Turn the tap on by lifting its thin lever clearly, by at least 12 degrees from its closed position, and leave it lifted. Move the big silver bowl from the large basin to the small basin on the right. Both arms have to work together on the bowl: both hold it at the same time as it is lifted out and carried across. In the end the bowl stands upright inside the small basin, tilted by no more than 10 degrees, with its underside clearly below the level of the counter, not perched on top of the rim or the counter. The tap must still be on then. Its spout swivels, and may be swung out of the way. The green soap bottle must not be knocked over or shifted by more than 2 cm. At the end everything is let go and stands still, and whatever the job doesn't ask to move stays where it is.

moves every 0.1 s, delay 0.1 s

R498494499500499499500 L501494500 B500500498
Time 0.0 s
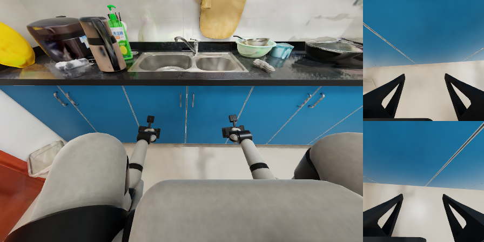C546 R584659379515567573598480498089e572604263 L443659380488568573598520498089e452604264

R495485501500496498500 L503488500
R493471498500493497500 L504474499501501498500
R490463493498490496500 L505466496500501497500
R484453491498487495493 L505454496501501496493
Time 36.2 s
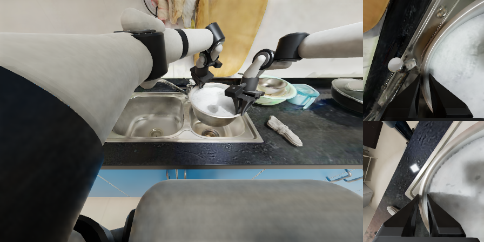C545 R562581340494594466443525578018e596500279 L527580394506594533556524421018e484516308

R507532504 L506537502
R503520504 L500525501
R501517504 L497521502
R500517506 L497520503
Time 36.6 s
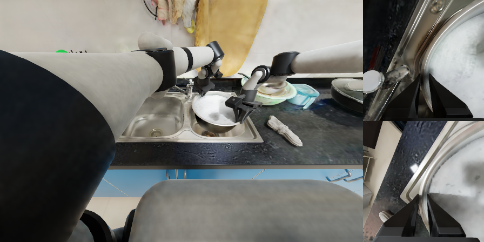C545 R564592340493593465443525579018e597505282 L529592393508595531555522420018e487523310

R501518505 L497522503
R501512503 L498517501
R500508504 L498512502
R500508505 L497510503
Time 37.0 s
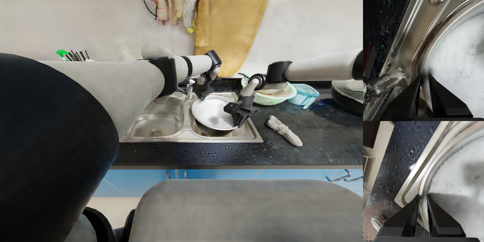C545 R564599340493593465443525579018e597507284 L530599394508595531556522420018e487526311

R500508504 L497511502
R500507504 L497510502
R500506504 L497509502
R500503505 L497507502
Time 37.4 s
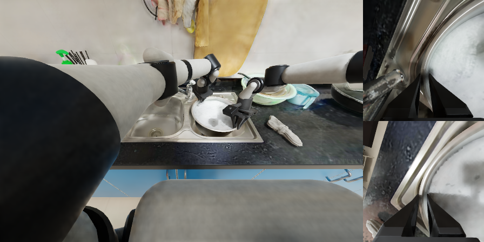C545 R564602340493594465443525579018e597508285 L530601394508595532556522420018e488527311

R500503504 L497507502
R500504505 L497508502
R500503505 L497507502
R500501504 L497504502
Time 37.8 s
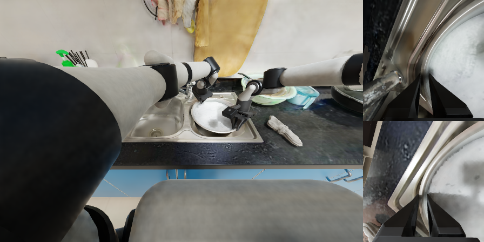C545 R564604340493594466443525579018e597509286 L529604394508595532556522420018e488529311

R500499504 L498502502
R500497505 L497501503
R500497505 L497501503
R500497505 L497500503
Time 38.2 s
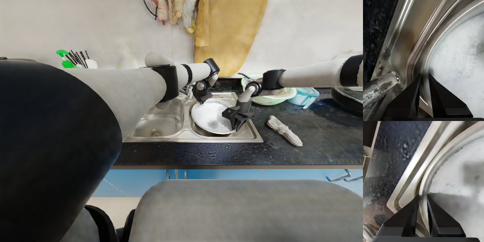C545 R564605340493593465443525579018e597510286 L530605393508595531556522420018e488529311

R500498504 L497500502e496504501
R500499503 L497501502e496504501
L497501501
L497501500
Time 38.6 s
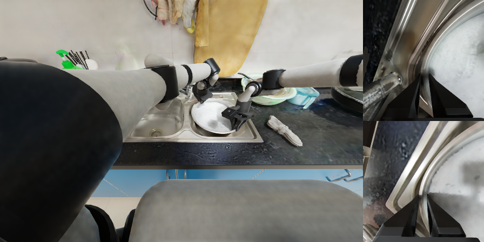C545 R564605340493594466444524579018e596510287 L530604394507594533555524420018e488530311

L498501500
L498502500
L498501500
hold
hold
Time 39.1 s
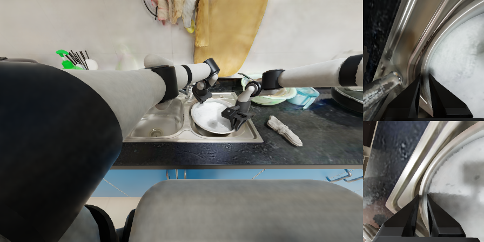C545 R564605340493594466444524579018e596510287 L529605394507594532555523420018e488530311

hold
hold
R500503500 L499504501
R500506500 L499507501
R500507501 L500507501
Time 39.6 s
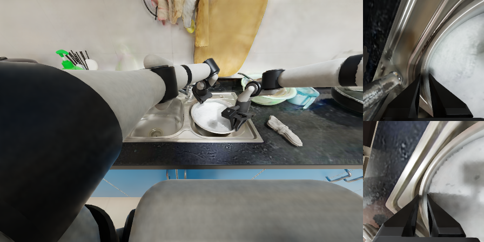C545 R564605341493594466444524579018e596510287 L529605394507594532555523420018e488530311

R500510501 L500508501
R500511501 L501508502
R500510501 L501507502
R500510500 L501507501
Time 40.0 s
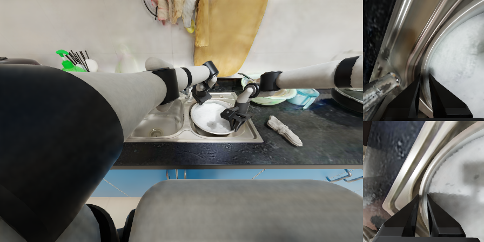C545 R563608341493594466444524579017e596511288 L529608394507594532556523420018e488532311

R501510500 L502508501
R501510500 L502507501
R501510499 L502508500
R500511499 L502508501
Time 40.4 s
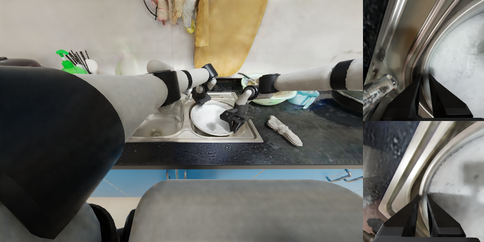C545 R563610341493594466444525579017e596513289 L529610394507595532556523420018e489533311

R500510500 L502507501
R500510500 L502507501
R500510500 L502507501
R500510500 L502506501
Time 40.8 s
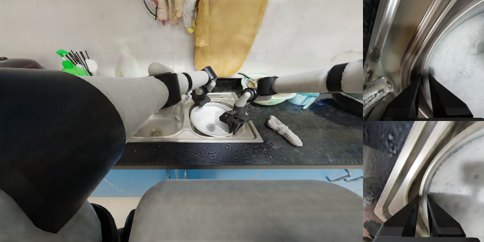C545 R563613341493594466444524579017e596514290 L528613394507595532556523420019e489534311

R500510500 L502507500
R500510500 L503507501
R500509500 L503507501
R500510500 L503507500
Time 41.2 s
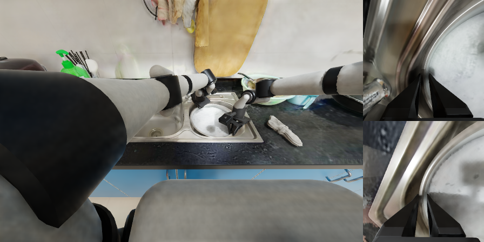C545 R563615341493594466444524579017e595515290 L528615394507594532556523420019e490536311

R500511500 L502508500
R500510500 L503508500
R500510499 L503508500
R500510499 L503507500
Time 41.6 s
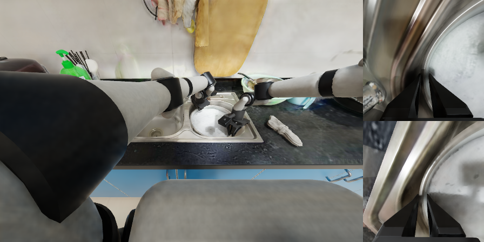C545 R563617341493594466444524579017e595517291 L528618394507595532556523420019e490537311

R500510499 L503507500
R500510499 L504507500
R501511500 L504508500
R500510499 L503507500
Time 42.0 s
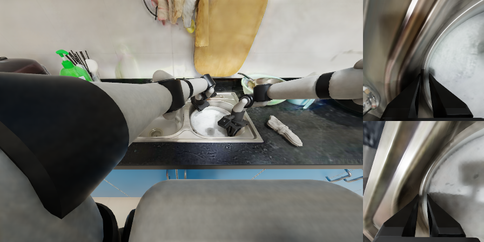C545 R563620341493594466444524579017e595518292 L528621394507594532556523420019e491538311

R500510499 L503507500
R500509500 L504506501
R500510499 L503507500
R500509499 L503507499
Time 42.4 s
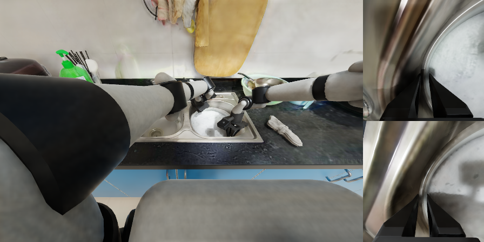C545 R563622341493594466444524579017e595520293 L528623394506594532556524420019e492539311

R500509499 L503506500
R500510500 L503506501
R500510499 L503507500
R500509499 L503509499
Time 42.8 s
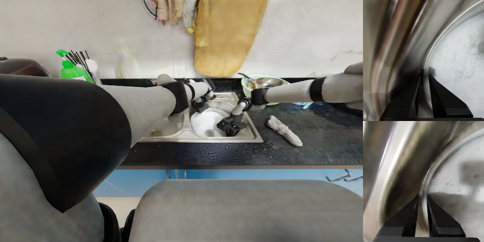C545 R563624341493594466444524579017e594521293 L528624395506594533555524420019e493540311

R500500500 L500500500500500500500
R500500500
R499502499
R499502499 L501502500
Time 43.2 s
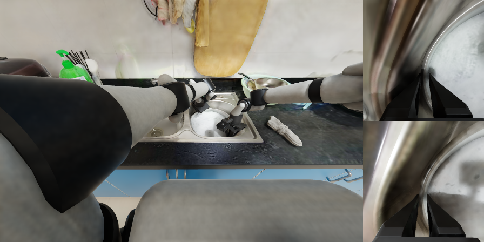C545 R563625341493594466444524579017e594521294 L528624395505594533555525420018e494540311

R499502499500500500514 L501502500500500500514
R500502499500500500510 L500502500500500500509
R499502499500500501506 L501501500500500500505
R499502499
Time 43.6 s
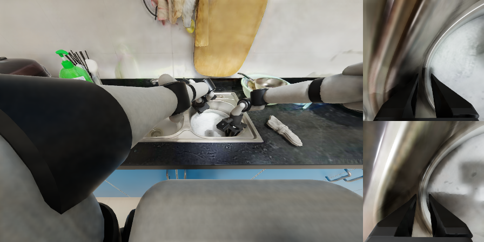C545 R563625341493594467444524580027e594521294 L529624394506594532555524420027e494540311

R499502498
R498501499
R499497501 L500497499
R500493502 L500493498
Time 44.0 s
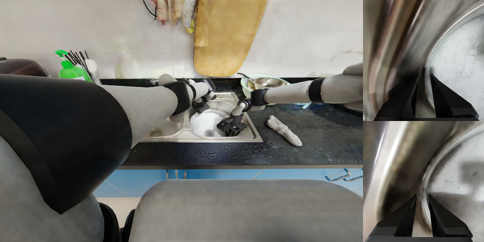C545 R563625341493594467444524579027e594521293 L528624394505594533555525420027e493539311

R500483506 L499484494
R502475509 L500473493
R503469511 L497467490501500498500
R500467512502501502500 L493467488501499497500
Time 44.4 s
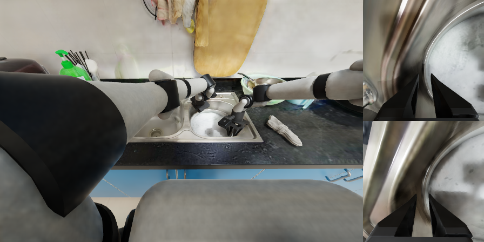C545 R565618343494594466444525579027e595517292 L528616391506594533556524421027e483537311

R500466510504502503508 L482467483501497494508
R502465508505503504508 L474466480501496491508
R501463506506503505513 L466465478500494488513
R501463507507503505509 L463464478501493487509e432498482
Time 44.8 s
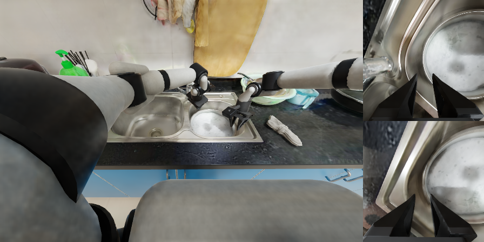C545 R566605346490595472446518582037e597511287 L520602383516593534562517424037e462533309

R501463507508503505513 L465464476501494487513e436497477
R501463507508503506509 L466469473500494487509
R500464507508503506513e511490480 L467474473500494487512
R501466507507503505509 L469470476501494487508
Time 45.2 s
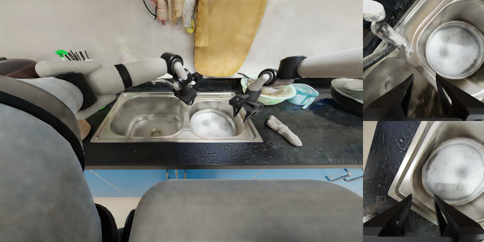C545 R568593348484597480448508585051e599506281 L508589375528588538570508429051e441529301

R501476504505502503507 L478477482500496491507e472479472
R501484502503502502500 L485486488500497494500e484480480
R497491501 L498493492500500497500
R497495501 L504494496
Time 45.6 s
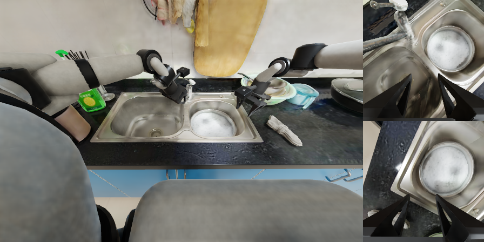C545 R569585349480597487450501587058e602503276 L498582369534585541575501434058e430523291

R497498501 L507498496
R496498501 L508499496
R496498501 L509499496
R496498501 L508499496
R497498501 L506499497
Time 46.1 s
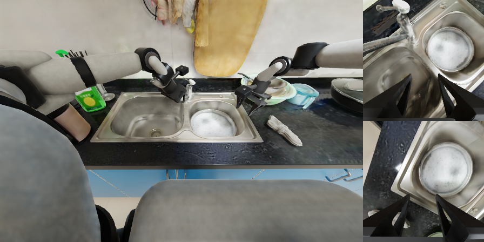C545 R568584350479597487450501587058e602503275 L499580369535584541575501434058e429522291

L504500498
L503501499
L502501499
hold
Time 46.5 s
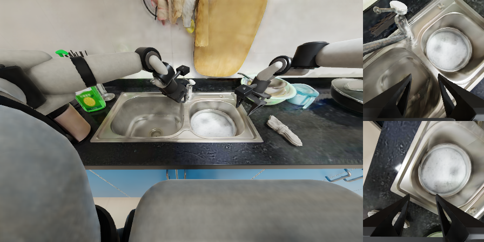C545 R568584350479597487450500587058e602503275 L499580369536584540575500433058e429522291

hold
hold
hold
hold
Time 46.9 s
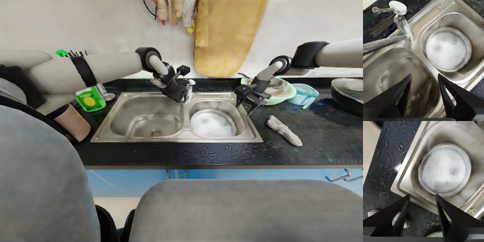C545 R568583350479597487450500587058e602503275 L500580369536584540575500433058e430522291

hold
hold
hold
hold
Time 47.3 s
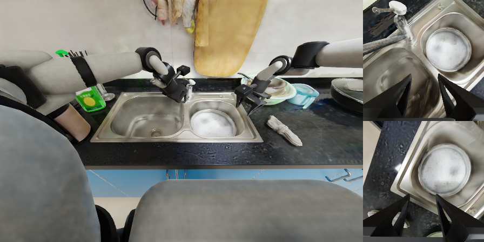C545 R568583350479597487450500587058e602503275 L500580369536584540574500433058e430522291

hold
hold
hold
hold
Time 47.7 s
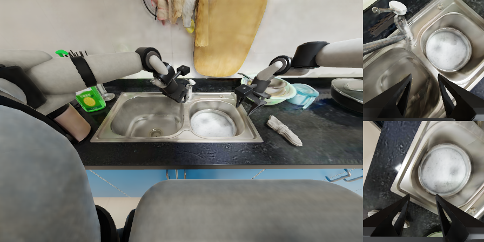C545 R568583350479597487450500587058e602503275 L500580369536584540574500433058e430522291

done
